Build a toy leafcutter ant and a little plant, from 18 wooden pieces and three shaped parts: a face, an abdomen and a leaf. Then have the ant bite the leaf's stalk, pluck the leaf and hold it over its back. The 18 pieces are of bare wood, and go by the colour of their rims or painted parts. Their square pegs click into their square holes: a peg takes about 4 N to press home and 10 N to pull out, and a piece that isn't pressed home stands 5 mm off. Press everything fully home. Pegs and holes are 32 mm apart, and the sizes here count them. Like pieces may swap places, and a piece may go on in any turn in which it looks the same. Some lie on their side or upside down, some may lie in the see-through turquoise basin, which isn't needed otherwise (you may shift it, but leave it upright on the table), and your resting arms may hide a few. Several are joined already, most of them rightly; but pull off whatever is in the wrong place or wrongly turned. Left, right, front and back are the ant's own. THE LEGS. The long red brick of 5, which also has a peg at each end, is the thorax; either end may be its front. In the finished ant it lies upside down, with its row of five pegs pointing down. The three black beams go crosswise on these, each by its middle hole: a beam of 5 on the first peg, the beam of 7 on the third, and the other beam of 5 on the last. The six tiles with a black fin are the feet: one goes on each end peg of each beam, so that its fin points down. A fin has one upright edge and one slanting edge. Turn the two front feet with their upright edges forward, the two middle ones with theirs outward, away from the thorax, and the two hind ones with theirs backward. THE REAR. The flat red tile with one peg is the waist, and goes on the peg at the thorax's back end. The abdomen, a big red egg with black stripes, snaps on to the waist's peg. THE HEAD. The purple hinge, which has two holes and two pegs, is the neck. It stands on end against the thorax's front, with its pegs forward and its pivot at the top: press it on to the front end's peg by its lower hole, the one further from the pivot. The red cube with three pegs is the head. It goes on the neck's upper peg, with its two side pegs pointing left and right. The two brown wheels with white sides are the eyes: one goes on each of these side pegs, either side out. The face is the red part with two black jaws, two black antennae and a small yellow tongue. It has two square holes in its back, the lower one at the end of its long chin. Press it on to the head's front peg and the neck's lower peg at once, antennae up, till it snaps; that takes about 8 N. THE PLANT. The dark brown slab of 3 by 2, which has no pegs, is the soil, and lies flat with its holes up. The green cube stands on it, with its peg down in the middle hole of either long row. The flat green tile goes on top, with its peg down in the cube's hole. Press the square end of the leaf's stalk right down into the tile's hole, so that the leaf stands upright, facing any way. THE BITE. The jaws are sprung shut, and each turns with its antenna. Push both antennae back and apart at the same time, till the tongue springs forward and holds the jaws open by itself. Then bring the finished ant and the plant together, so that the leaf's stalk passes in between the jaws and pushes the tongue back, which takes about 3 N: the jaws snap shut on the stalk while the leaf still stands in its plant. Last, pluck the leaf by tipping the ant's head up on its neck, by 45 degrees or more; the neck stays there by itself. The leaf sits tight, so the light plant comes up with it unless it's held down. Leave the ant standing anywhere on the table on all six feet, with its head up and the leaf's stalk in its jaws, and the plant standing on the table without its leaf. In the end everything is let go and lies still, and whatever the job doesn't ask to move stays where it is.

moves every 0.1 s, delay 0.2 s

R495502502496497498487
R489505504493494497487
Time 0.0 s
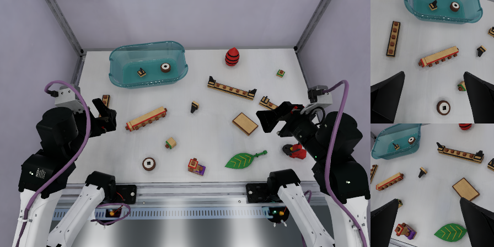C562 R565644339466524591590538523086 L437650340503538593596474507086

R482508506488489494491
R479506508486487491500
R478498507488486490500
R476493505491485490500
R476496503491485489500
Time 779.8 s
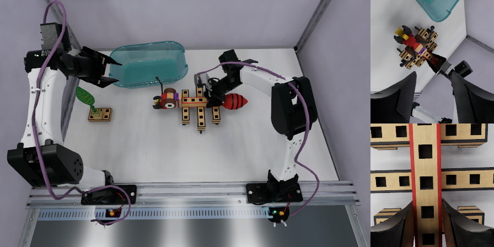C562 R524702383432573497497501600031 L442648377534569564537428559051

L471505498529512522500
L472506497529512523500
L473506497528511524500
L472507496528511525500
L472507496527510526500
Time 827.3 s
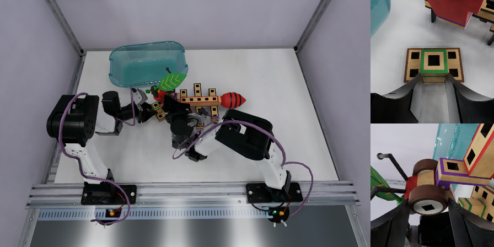C562 R487684378496500600519598501051 L469710382583526550552499415031

R504500500 L496504498
R504500500 L496504498
R504500500 L496503498
R504500500 L496503498
R502500500500501500514 L498502499500500501522
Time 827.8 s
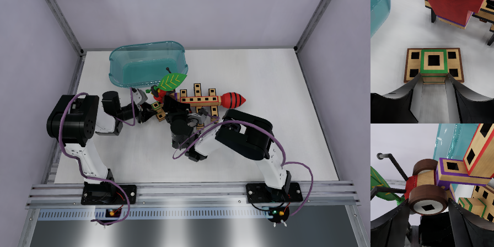C562 R487684378495500600518598501051 L469710382583526550552499415031

R500500500500500500513 L500500500500500500522
R499500497500500499511 L497497498500500500519
R499500492 L495489500503500499500
R498501484 L489484497
R498501477 L484480494
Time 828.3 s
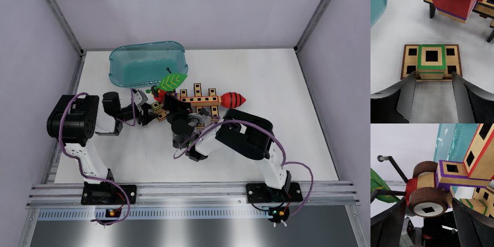C562 R488684378496500600517599501063 L468712381582528549552498415051

R497496469 L479469490
R495493464 L480456490506503499500
R496491468 L487454491508505498500
R499490475 L491456490508506498500
R501493480 L496463491506507497500
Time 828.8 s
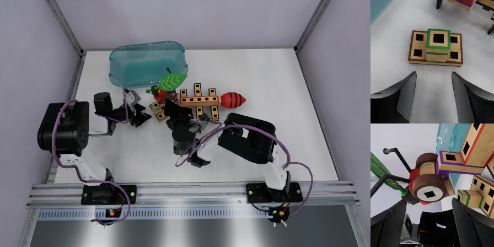C562 R488681368495499600515599501063 L459706377579531553557496418051

R500495482499501497500 L497464493506507497500
R498497483499501496500 L497462497508506497500
R497500484498500495500 L498461502510506497500
R498504487498500494500 L499460505511506498500
R498506488498500493500 L500461507512506498500
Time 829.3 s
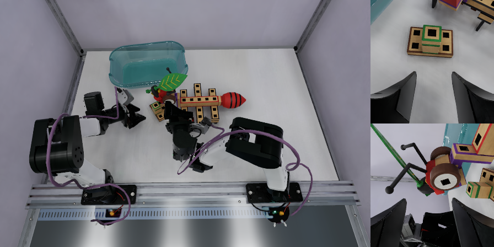C562 R489676364497498600512599502063 L456703372579533551557492418051

R497507488498500493500 L500461507512506498500
R496507488498499493500 L500461507512506497500
R496507487498499493500 L499461507512505497500
R496507489498499493500 L500462509513505497500
R497508491499499493500 L502465509513505497500
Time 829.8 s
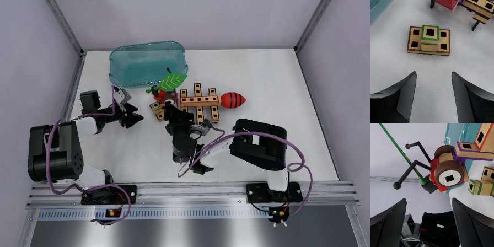C562 R489674362497499600512599502063 L455699371579534551556490418051

R497510493499499493500 L503466510513506498500
R496511494499499493500 L503467511513506498500
R496510494499499493500 L503467512514505498500
R496509494499499494500 L503467512514505497500
R496510494499499494500 L503468511514505497500
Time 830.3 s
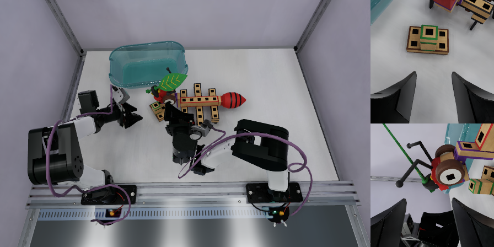C562 R490674361498499600512599501063 L454699370580534550556490418051

R496510494499499493500 L503468511514505497500
R495510494499499493500 L503468512514505497500
R495510494499499493500 L503468512514505497500
R496510494499499494500 L503468512514505498500
R495510494499499494500 L503468512514505498500
R495509494499499494500 L503468512514504498500
R495509494499499493500 L503468512513504498500
R495509494499498493500 L503468512513504497500
R495509494499498494500 L503468512513504497500
R495510494499498493500 L503468512513504497500
R495510494499498493500 L503468512513504498500
R495509494499498494500 L503468512514504498500
R495509494499498494500 L503470511513504498500
R495509494499498494500 L503474510511504498500
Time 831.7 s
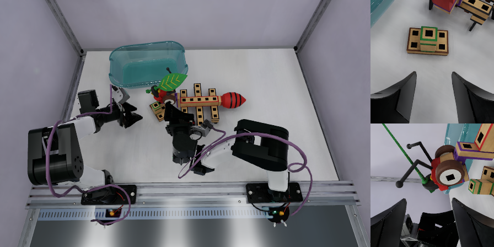C562 R490674361498499600512599501063 L455697371580533550555492417051

R495509494499498494500 L503476509510504498500
R495509494499498494500 L502476509510504498500
R495509494499499494500 L502476509510504498500
R496509495499499494500 L502477509510504498500
R498508498499500494500 L502478509510503498500
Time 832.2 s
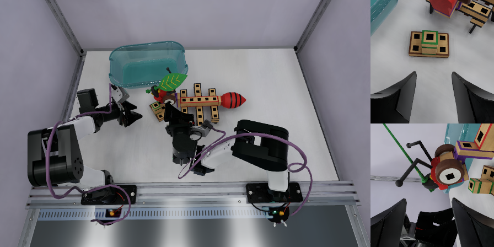C562 R489675360497499600513599501063 L455696371581532550555493417051

R499508500499500495500 L502478508509503498500
R500508500499500495500 L502478509509503498500
R499507500499500495500 L502479508509503498500
R499507500499500496500 L502478508509503498500
R499506500499500496500 L502479508509503498500
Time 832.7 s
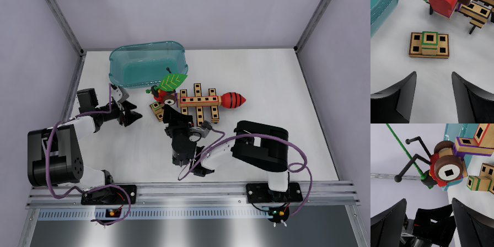C562 R489675360496499600514599501063 L455696371581532550554493416051

R499506500499500497500 L502478508509503498500
R499505500499500497500 L502478508509503498500
R499505500 L502478508509503498500
R499504500 L502478508509503498500
R500503500 L502479508509503498500
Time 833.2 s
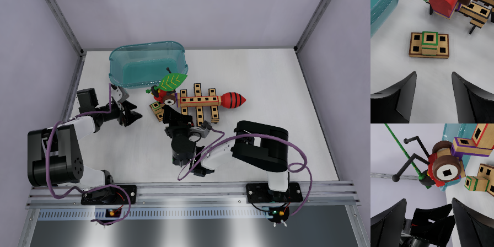C562 R489676360496500600516599501063 L455696371581532550554493416051

R499503500 L501480508509503499500
R500503500 L501484507507502499500
R499503500 L500489504505501499500
R499503500 L500492503504501499500
R499503500 L500492503503501500500
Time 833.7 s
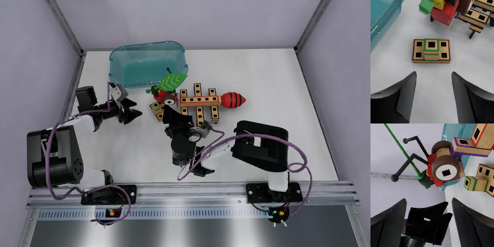C562 R489676360496500600516599501063 L455693373582528550553497415051

R499503500 L500493503
R499503500 L501494502
R500502500 L501494502
L501495501
L501495501
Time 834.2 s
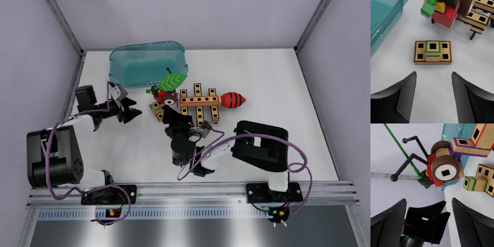C562 R489676360496500600517598501063 L455692373582528550553498415051

L501495501
L501495501
L501496501
L501497500
hold
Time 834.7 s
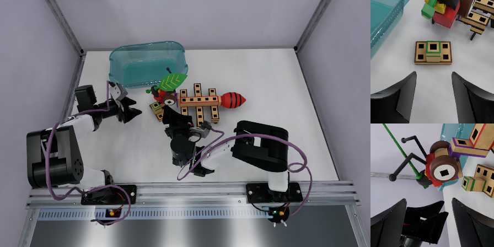C562 R489677360496500600518598500063 L455691374582527550553499415051

hold
hold
hold
hold
hold
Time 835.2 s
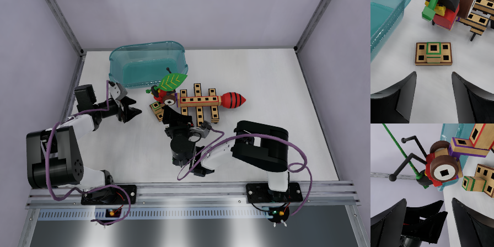C562 R489677360496500600518598500063 L455691374582527550552499415051

hold
hold
hold
hold
hold
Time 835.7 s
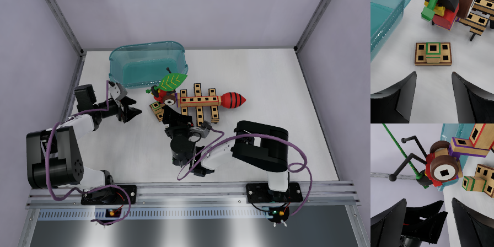C562 R489677360496500600518598500063 L455691373582527550552499415051

done
